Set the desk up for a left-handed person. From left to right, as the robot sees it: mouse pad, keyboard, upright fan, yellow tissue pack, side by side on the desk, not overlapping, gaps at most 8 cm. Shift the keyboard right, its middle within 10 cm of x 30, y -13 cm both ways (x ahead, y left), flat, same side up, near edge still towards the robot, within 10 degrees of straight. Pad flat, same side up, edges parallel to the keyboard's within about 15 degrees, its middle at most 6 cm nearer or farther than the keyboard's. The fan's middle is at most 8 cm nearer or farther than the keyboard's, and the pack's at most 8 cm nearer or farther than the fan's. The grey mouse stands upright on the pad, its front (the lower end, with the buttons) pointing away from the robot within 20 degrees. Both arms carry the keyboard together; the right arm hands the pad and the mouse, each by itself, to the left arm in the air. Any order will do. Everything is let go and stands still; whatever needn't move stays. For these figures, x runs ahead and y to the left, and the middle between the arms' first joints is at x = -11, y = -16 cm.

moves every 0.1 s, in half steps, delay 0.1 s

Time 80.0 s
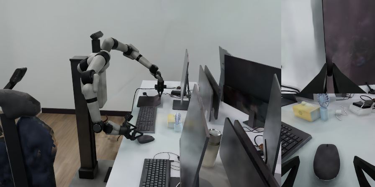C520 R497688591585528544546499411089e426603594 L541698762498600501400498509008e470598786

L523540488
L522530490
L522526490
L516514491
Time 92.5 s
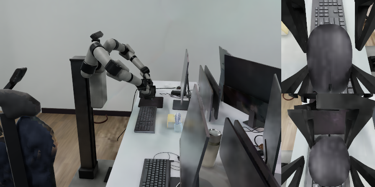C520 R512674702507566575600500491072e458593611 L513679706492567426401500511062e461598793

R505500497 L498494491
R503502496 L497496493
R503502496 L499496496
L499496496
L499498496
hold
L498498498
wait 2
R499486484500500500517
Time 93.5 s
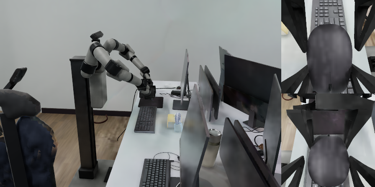C520 R512674701507566575600500490072e458592610 L513679706492567426401500510062e461598793

R498472467500500500517
R497462436496496497510
R499456418493492495500
R510480421479478482494 L502502521503508496490
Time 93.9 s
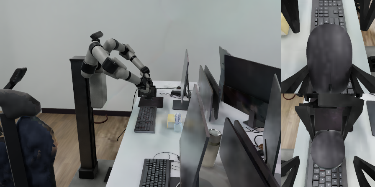C520 R512669694507566575600499492088e454588608 L513679706492567426401500511062e461598793

R523504431467464472494 L505504542505516495490
R526518446461458470490 L504514568509532494490
R527520452461458470494 L513522586512540490490
R527520454461456470491 L510526579512548488490
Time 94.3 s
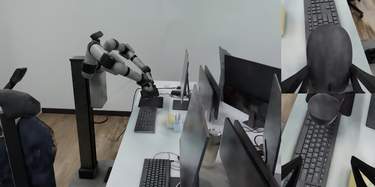C520 R516669679506581558596480518078e451581608 L513679714483569429404504526062e461598793

R529522452461456468494 L502530569514554488490
R529522450459458468490 L502528555512556488490
R529522450459458470493 L505526552512556488490
R531520453461458470491e510498510 L502530553514556488490
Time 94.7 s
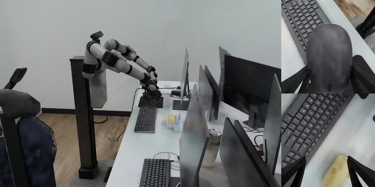C520 R522674669511593535580471553066e454579611 L515684727466576445421509560062e464601791

R535518454461458468494e508500510 L500530553514556488490
R533522455463458469489 L502530553514556488490
R534524459461458468492 L504528554514554488490
R541526465461458468495 L504528554514554488490
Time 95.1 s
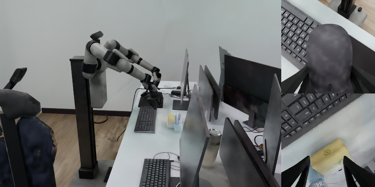C520 R529679659526596513552475582052e457579614 L515688738456584467451508587062e470607786

R551526475461458468500 L504528554514556488490
R559528488463462471500 L505532552514554490490
R559532501466464473500 L505534550512550490490e533508455
R547526509475472479500 L503546537510536492490e528514458
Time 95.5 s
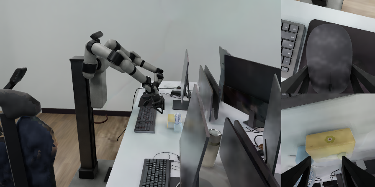C520 R540684653545589497522492597050e462580619 L516694748456589492488503599062e475612780

R527526507484482489500 L506550521507524495490
R511516504493492495500 L505544505502512498490
R506504501 L494544501
L493536505
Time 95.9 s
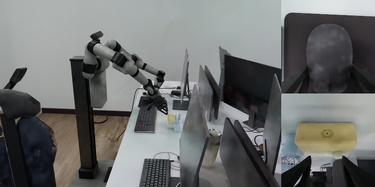C520 R546687655553585494511500599050e466583623 L518701752459591501503500600062e479616774

R498504498 L497528508e507506485
R498504498 L499518508502500500520e506498491
L501504504502500498520
L497504504502500500517
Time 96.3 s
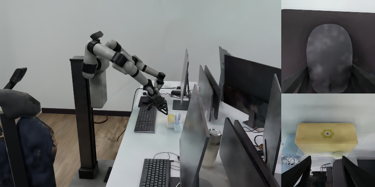C520 R546687655553585494511500599050e466583623 L517706752459591501503500600070e479619772

L497504506
L497504506
L497504506
L497504506
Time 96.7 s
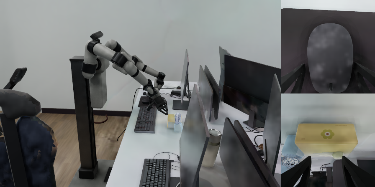C520 R546687655553585494510500599050e466584623 L517706752459591502503500600080e479619772

L497502504
hold
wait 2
R513508498 L500480500
R525514498 L500460500
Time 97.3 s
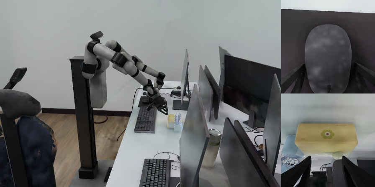C520 R546687655553585494510500599050e466584623 L517706753458591502503499600080e479619772

R533522500 L504438501501496496509
R539522509 L510424502501494492509
R533518508 L487426504503484482506
R523516508 L470430509505472474500
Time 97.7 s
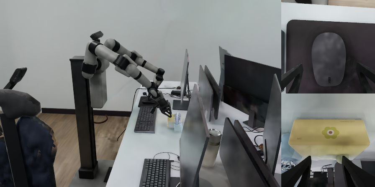C520 R553692653554584493511501599050e469589626 L515696752461592502501498600088e475608778

R511516508 L444428518506464467500
R505516507 L438426529509456461500
R499518506 L440430528509460463500
R499518504 L449434525508464465500
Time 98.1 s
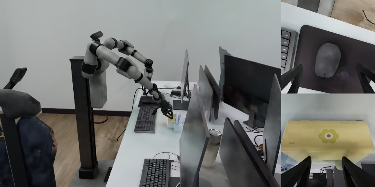C520 R555695653553584493510501599050e471592628 L505683752483598498476498597089e456588795

R497522504 L464452518507472475500
R495526505 L475464512505480483500
R479522506 L491482506504490491500
R464518506 L494490501
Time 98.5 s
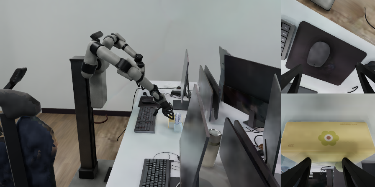C520 R557696654555583494511500599050e472594629 L498675755499600501459499591089e440575798

R440514505 L500496498
R424514502499498506500 L500496498
R419512499499500506500 L500496498
R420512493499502506500 L500496498
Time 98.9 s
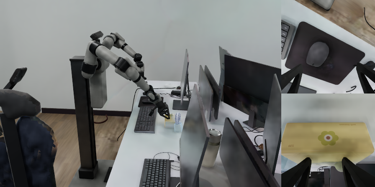C520 R550696656556583496508499600050e470592626 L497674755499600501459499591089e439575798

R432512494499502506500
R447512492497502506500
R467512494497502506500
R479512494
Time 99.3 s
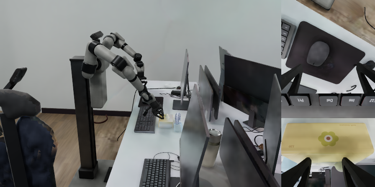C520 R539696656556583495509500600050e466589622 L498674755500600501459499591089e438574798

R483512495
R483512495
R483512495
R485512495
R485512495
R487510496
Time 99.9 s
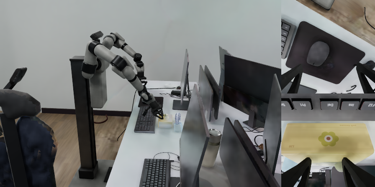C520 R538697656556583495509500600050e466588621 L497674755500600501459499591089e438574798

R489510496
R489510496
R488510498
R489510496
R489510496
R489510496
R488510498
R488510498
R489510496
R488510498
R489510484
R487510471
R484510444
R483510426
R482510407
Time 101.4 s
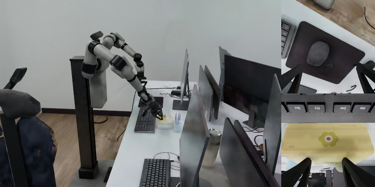C520 R537697652555583496508499600050e464587620 L497674755500600501459499591089e438574798

R484510399
R482510397
R482510399497504504500
R480510401
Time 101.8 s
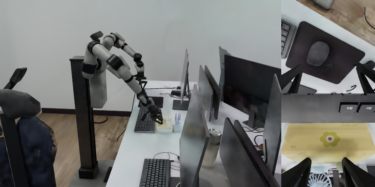C520 R535697635555583496509499600050e459586615 L497674755500600501459499591089e438574798

R481510401
R481512403
R481512405500504502500
R478512409
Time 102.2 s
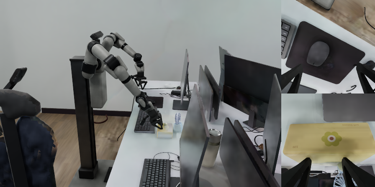C520 R534696619555584495510499599050e456585612 L497674755500600501459499591089e438574798

R476512408
R470512411
R461514416
R445514425499502504500
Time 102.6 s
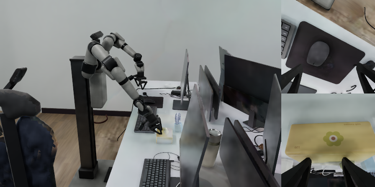C520 R532696601555583494512499599050e454587610 L497674755500600501459499591089e438574798

R432514427
R425514429499504504500
R425516433
R424516435e458506474
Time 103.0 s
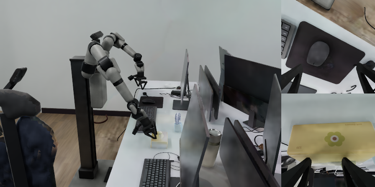C520 R521696586555583493513499599050e447586606 L497674755500600501459499591089e438574798

R422516435e458508474
R424516439501504506500
R432516449
R446516462
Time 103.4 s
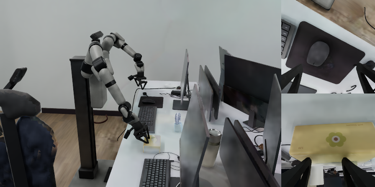C520 R510696573555583492515500599050e441586602 L497674755500600501459499591089e438574798

R454518471
R466518484
R474518495
R479518502
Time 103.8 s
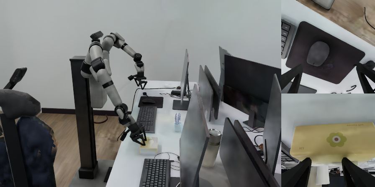C520 R506696568556583492515500599050e439587601 L497674755500600501459499591089e438574798

R482518501
R482518501
R482516501
R481516503
R482516501
R482516501
R482516501
R482516501
R482516501
R482516501
R482506501
R484496501
R486488501
R495480503
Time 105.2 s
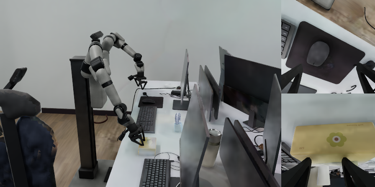C520 R503696568553584492515500599050e438585601 L497674755500600501459499591089e438574798

R501456508498500498510
R504436509499500496510
R519418520515512497520e454454498
R538406527529526497515e456460498
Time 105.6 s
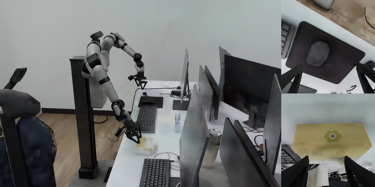C520 R497691571549587494517497598062e433580601 L497674755500600501459499591089e438574798

R552424536547542498512
R556450537557550500505
R563464542561552501506
R555474543562552503500
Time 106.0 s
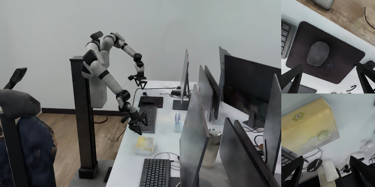C520 R505679579547587510547466581077e430577600 L497674755500600501459499591089e438574798

R556474541560552503506
R558474541560552503505
R557480543560552505506
R557484543560552505505
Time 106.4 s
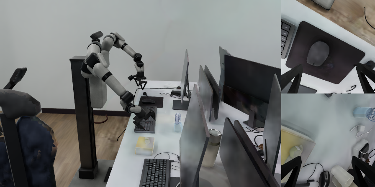C520 R514675588551580530573441534083e434581599 L497674755500600501459499591089e438574798

R557488545562552505505e502528490
R556492547562554503500e500528490
R551504552562554505500
R548514547559554509500
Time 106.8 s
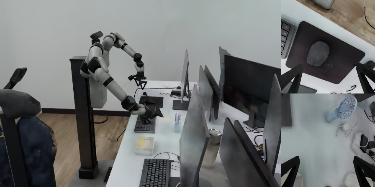C520 R525673599563565544577441476088e435587598 L497674755500600501459499591089e438574798

R555520555562552507500
R557526565562552505500
R561530568562552505500
R559532566560552505500
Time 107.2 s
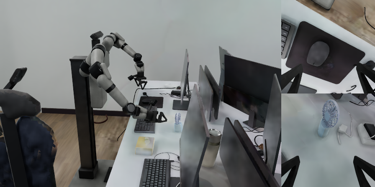C520 R534679610576549543561470427088e438595598 L497674755500600501459499591089e438574798

R557544553548542505500
R554560549536530503500
R542558528518516501500
R528548511504506501500
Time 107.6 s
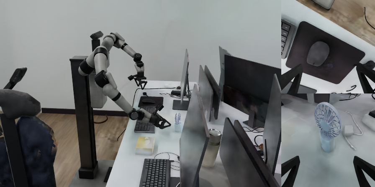C520 R543688621584539537541497409088e444607600 L497674755500600501459499591089e438574798

R521516498
R518494491
R515486495
R516486493
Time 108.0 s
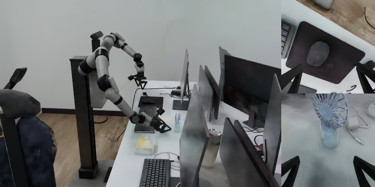C520 R544697623584540536538501408088e447613603 L497674755500600501459499591089e438574798

R516486493
R516486491
R509490494
R505494497
R504494499
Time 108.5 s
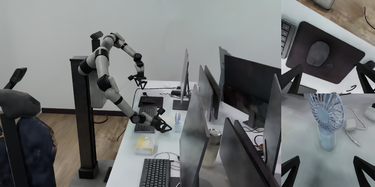C520 R545696622585539535538500407088e447613602 L497674755500600501459499591089e438574798

R504496499
R502496500
hold
hold
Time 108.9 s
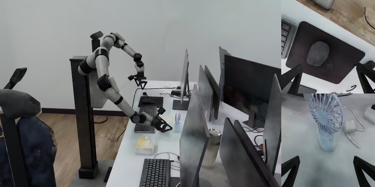C520 R546695622585539535538500407088e447613602 L497674755500600501459499591089e438574798

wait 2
R515512507
R532522514
R546528527
R546536537
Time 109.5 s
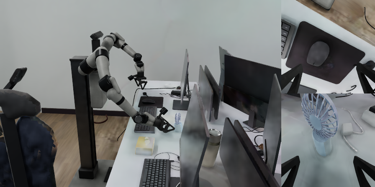C520 R550695621586539533537498407088e449615604 L497674755500600501459499591089e438574798

R533536530
R526524523
R525512517
R526510515
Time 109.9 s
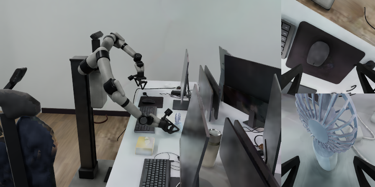C520 R559700627586538534538499407088e455622611 L497674755500600501459499591089e438574798

R524508515
R521508518
R510508512502500500492
R501506504502500500492
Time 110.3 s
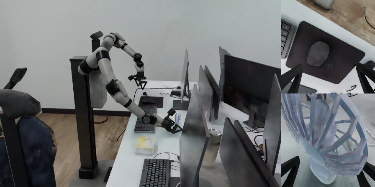C520 R564700629586538534538499407087e458624614 L497674755500600501459499591089e438574798

R496508501502500502485
R496506499500500500485
R498504500500500500485
R498504500500500500485
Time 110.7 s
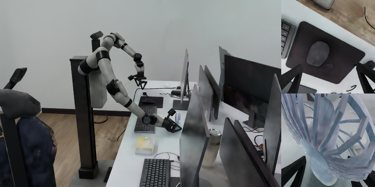C520 R564701629585539535538499408065e459624614 L497674755500600501459499591089e438574798

R498504500500500500485
R500502502502500500485
R500500502500500500485
R500498500500500500485
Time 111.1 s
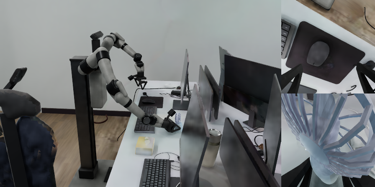C520 R563702629585539535538499408043e459624614 L497674755500600501459499591089e438574798

R500498500500500500485
R500500500500500500492
R500500500500500500492
R500500500500500500492
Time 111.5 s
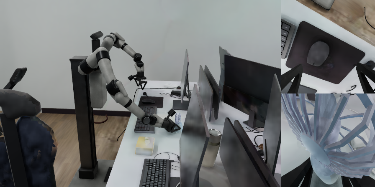C520 R563702629585539535538499408042e458624614 L497674755500600501459499591089e438574798

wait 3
R500486500
R500474500
R492464499
R491450484
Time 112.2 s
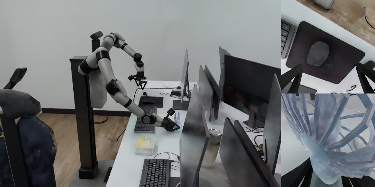C520 R562700631584539536539500408042e457623613 L497674755500600501459499591089e438574798

R468460474498506498490
R445476468498508500490
R421488463498506500490
R414488458498508500490
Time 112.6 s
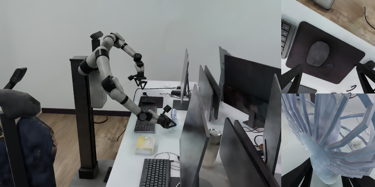C520 R556694629585539534537500407042e453616607 L497674755500600501459499591089e438574798

R415486456500510498490
R414486460500508498490
R414488460500508500490
R412492459498508500490
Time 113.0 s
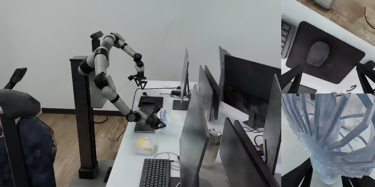C520 R536692621587539530533500406042e441608599 L497674755500600501459499591089e438574798

R413494462498508498490
R413496464500506498490
R409502465500506502490
R407502465500508502490
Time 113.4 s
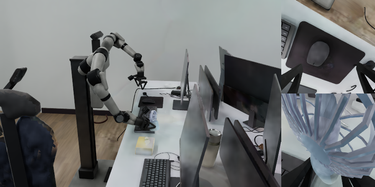C520 R519691614589539526528500404042e433603596 L497674755500600501459499591089e438574798

R417500466500508500490
R420502469500506498490
R447520480
R469540490
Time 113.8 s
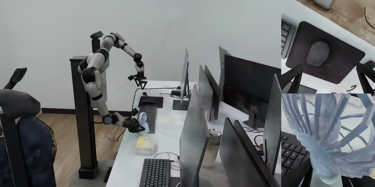C520 R503692607590539522524500403042e427600595 L497674755500600501459499591089e438574798

R488542500
R501530504
R506520501
R506516499
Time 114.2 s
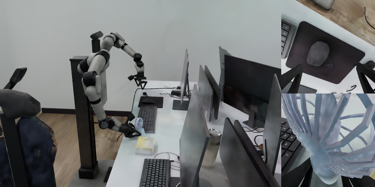C520 R498701607589540522523500403042e428606595 L497674755500600501459499591089e438574798

R504510501498502498526
R502504502500502500526
R500502502500500500518e491502496
Re491502496
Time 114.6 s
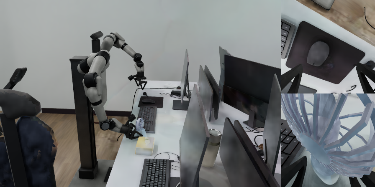C520 R500701607590538521523499403065e428608595 L497674755500600501459499591089e438574798

R494504501
R490508500
hold
hold
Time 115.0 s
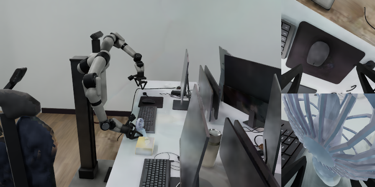C520 R500701607590538521523499403066e428608595 L497674755500600501459499591089e438574798

hold
hold
hold
hold
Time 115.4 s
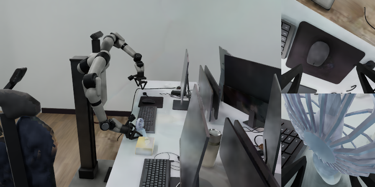C520 R500702607590538521523499403066e427608595 L497674755500600501459499591089e438574798

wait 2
R483496495500498500500
R463492491500494500500
R439486487500492502500
R427486489502490502500
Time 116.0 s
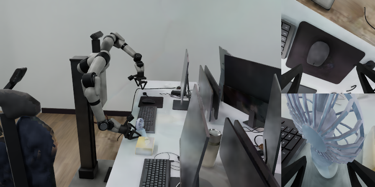C520 R497701605590538522524498403066e426607595 L497674755500600501459499591089e438574798

R433466490496482509506
R443444492491476519506
R459408489485470526512
R471386482481464527509
